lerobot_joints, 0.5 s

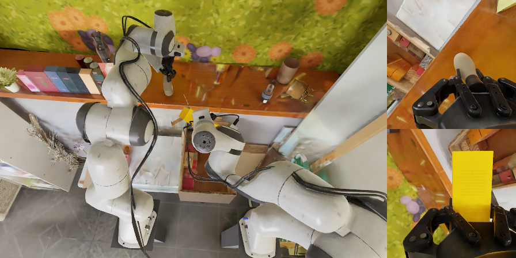R joints 23 -31 25 -152 -35 146 12, 368 -1 463, 65 -4 -76, -65 48 -58, 61. L joints -12 15 4 -89 1 102 40, 627 214 485, -2 4 -100, 77 64 1, 33. Camera -148 35 1288, 51 2 -86, 7 -100 2
{"right_j1.pos": 23.5, "right_j2.pos": -31.2, "right_j3.pos": 25.0, "right_j4.pos": -152.3, "right_j5.pos": -35.0, "right_j6.pos": 145.8, "right_j7.pos": 12.2, "right_grip.pos": 69, "left_j1.pos": -12.4, "left_j2.pos": 14.8, "left_j3.pos": 3.7, "left_j4.pos": -89.2, "left_j5.pos": 0.5, "left_j6.pos": 102.2, "left_j7.pos": 39.8, "left_grip.pos": 38}

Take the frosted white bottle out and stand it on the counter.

{"right_j1.pos": 23.5, "right_j2.pos": -31.2, "right_j3.pos": 25.0, "right_j4.pos": -152.3, "right_j5.pos": -35.0, "right_j6.pos": 145.8, "right_j7.pos": 12.2, "right_grip.pos": 23, "left_j1.pos": -12.6, "left_j2.pos": 16.6, "left_j3.pos": 3.7, "left_j4.pos": -88.0, "left_j5.pos": 0.7, "left_j6.pos": 100.9, "left_j7.pos": 39.5, "left_grip.pos": 0}
